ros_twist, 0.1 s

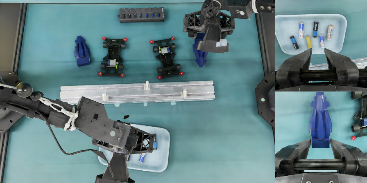R 223 -206 48, 1 0 -100, 7 100 0, 48. L -130 44 90, 1 0 -100, 13 99 0, 30. Camera -180 9 792, 27 0 -96, 0 -100 0

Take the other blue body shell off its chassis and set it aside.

right_twist: {linear: {x: 0.000, y: 0.000, z: 0.000}, angular: {x: 0.00, y: 0.00, z: 0.00}}
right_gripper: {position: 0.028}
left_twist: {linear: {x: 0.021, y: 0.016, z: -0.099}, angular: {x: 0.03, y: 0.01, z: 0.28}}
left_gripper: {position: 0.024}
